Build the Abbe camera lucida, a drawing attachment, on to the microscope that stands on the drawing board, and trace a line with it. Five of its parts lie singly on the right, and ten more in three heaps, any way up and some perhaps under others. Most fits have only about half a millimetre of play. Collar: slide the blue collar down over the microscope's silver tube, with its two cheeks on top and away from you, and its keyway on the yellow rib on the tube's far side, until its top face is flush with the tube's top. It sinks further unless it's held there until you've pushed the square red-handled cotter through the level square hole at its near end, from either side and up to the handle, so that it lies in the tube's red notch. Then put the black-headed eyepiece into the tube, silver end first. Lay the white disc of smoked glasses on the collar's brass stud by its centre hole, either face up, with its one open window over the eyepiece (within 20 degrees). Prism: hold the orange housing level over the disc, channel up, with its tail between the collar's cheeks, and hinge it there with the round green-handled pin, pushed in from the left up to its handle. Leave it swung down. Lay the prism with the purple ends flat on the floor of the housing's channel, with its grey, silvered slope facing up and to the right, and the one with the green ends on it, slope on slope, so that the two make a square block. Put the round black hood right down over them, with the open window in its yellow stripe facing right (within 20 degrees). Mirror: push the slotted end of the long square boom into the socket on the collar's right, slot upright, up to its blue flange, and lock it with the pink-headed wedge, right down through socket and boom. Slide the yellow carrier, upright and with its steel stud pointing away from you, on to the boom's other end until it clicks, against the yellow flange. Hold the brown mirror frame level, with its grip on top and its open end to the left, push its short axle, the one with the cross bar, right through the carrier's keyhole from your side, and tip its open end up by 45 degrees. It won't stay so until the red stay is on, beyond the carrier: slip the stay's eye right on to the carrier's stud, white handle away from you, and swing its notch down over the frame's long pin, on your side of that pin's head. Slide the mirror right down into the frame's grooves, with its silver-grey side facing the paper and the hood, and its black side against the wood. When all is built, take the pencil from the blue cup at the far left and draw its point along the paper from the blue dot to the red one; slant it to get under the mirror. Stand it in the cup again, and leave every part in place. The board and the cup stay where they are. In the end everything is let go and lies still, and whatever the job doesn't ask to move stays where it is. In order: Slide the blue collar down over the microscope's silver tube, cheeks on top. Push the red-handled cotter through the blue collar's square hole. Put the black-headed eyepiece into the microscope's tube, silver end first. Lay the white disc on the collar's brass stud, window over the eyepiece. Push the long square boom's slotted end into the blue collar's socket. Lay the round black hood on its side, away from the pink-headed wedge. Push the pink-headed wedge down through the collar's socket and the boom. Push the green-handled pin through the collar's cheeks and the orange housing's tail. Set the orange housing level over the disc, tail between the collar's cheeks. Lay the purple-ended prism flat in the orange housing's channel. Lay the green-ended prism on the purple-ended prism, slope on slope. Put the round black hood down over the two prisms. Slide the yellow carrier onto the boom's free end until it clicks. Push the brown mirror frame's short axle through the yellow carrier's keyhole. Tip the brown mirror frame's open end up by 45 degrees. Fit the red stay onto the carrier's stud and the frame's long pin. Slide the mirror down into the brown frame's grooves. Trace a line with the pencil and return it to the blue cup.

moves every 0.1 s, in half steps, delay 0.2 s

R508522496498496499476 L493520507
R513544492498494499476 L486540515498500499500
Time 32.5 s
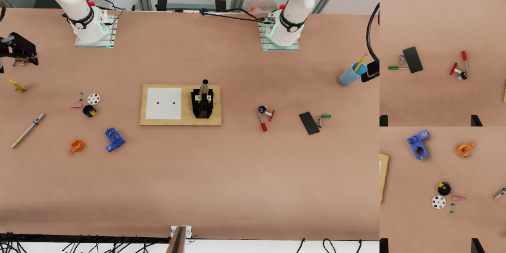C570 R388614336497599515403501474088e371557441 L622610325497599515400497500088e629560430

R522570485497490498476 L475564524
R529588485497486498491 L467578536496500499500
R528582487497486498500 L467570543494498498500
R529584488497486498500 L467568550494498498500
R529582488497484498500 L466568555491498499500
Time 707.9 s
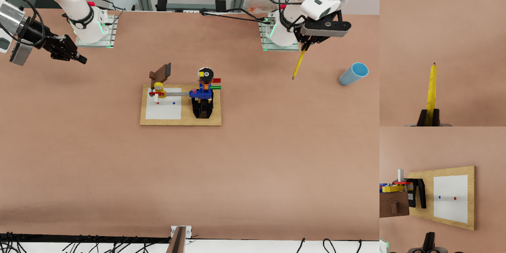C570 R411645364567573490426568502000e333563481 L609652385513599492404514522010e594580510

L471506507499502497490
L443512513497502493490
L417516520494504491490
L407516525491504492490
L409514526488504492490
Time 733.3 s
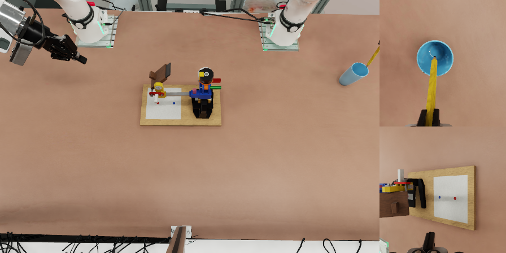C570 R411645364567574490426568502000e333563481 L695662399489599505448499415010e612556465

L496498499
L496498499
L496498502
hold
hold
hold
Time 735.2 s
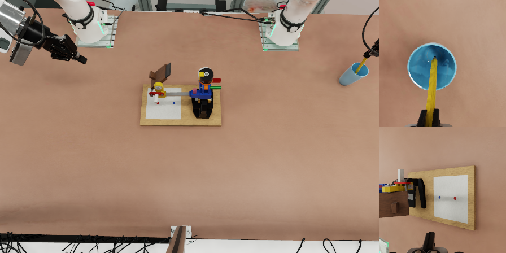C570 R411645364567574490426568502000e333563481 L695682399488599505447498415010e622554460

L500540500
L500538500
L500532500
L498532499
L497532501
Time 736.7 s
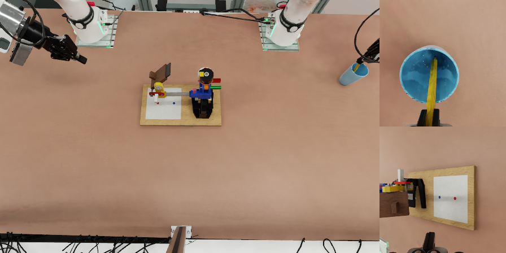C570 R411645364567574490426568502000e333563481 L695691399488599505447498415010e629554456

L499510504
L502504504
L505500503
L503498502
hold
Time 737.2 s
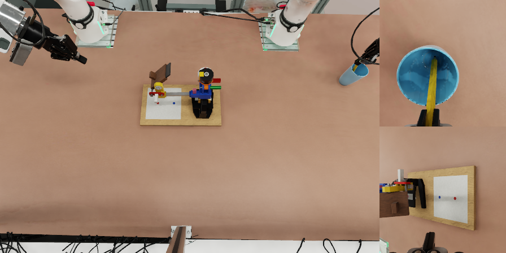C570 R411645364567574490426568502000e333563481 L694693399489599505448499415010e629554455

hold
hold
hold
L501498498500500500525
L501498498500500500525
L501498498500500500525
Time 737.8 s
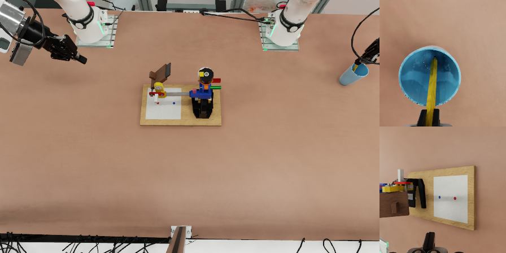C570 R411645364567574490426568502000e333563481 L695693399489599505448499415010e629554455

L501498498500500500513
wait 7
L500492500
L500484500
L503468499
L502454501
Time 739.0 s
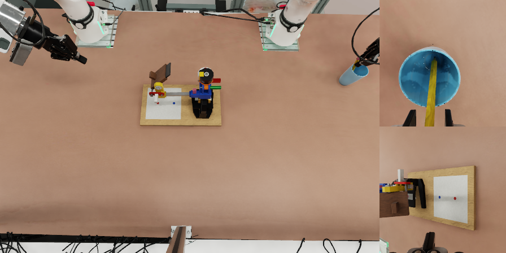C570 R411645364567574490426568502000e333563481 L695693399489599505448499415035e629554456

L502432501
L503416502
L504408505
L504406505
L503416507
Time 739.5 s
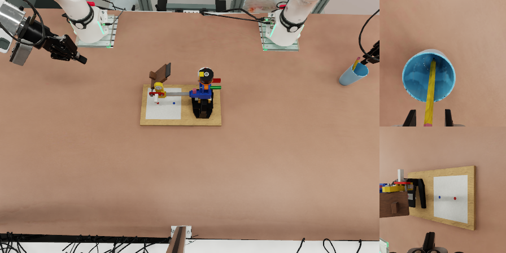C570 R411645364567574490426568502000e333563481 L696684397489599506448499415035e625554457

L501428506
L498454506
L497474508
L495488508
L493494510
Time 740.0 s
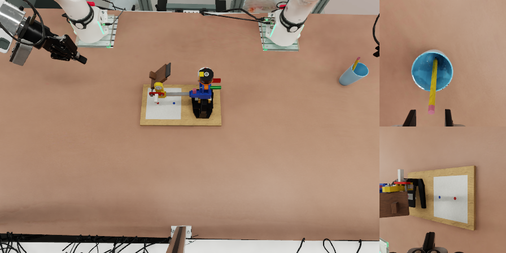C570 R411645364567574490426568502000e333563481 L698671396491599506448500415035e619555460

L493494510
L495494508
L496494507
L495494504
L496494499
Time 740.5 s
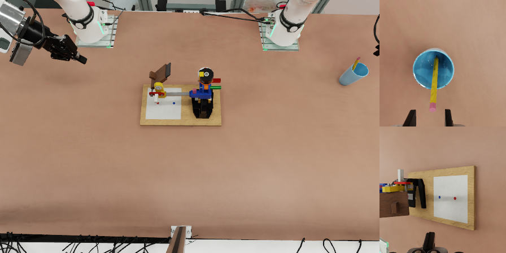C570 R411645364567574490426568502000e333563481 L698671397489599506449500414035e619555461

L497496498
L497498498
L497500498
L497502498
L497502498
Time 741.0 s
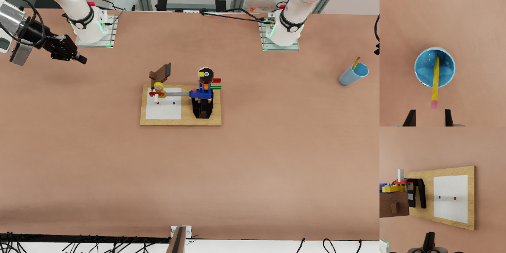C570 R411645364567574490426568502000e333563481 L698670398489599506448500414035e618555461

L497502498
L497502498
L497502498
L497502498
hold
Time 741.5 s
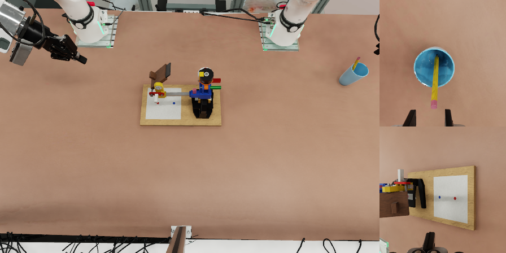C570 R411645364567574490426568502000e333563481 L697670398489599506448499415035e618555461

hold
R500500500500500500540
R500500500500500500540
R500500500500500500540
R500500500500500500538
R500500500500500500526
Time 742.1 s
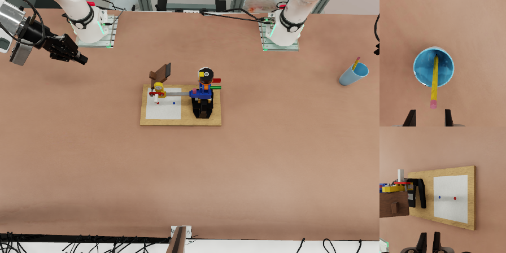C570 R411645364567574490426568502018e333563481 L697670398489599506447499415035e618555461

R500500500500500500513
hold
hold
hold
hold
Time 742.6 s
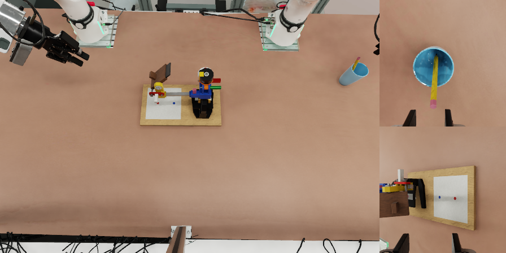C570 R411645364567574490426568502049e333563481 L697670398489599506448499415035e618555461

hold
hold
hold
hold
hold
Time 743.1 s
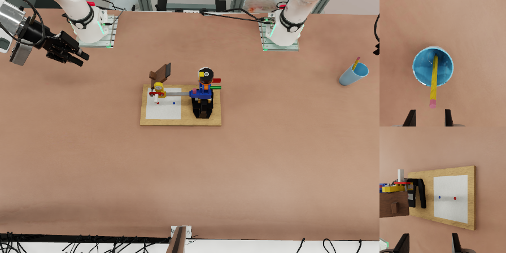C570 R411645364567574490426568502049e333563481 L697670398489599505448499415035e618555461

hold
hold
hold
hold
hold
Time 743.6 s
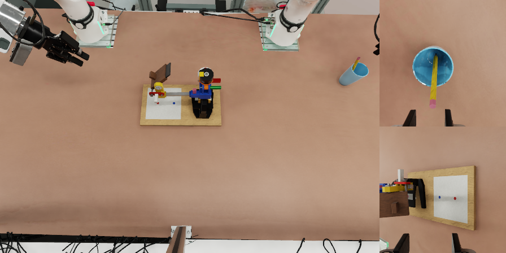C570 R411645364567574490426568502049e333563481 L697670398489599505448499415035e618555461

done
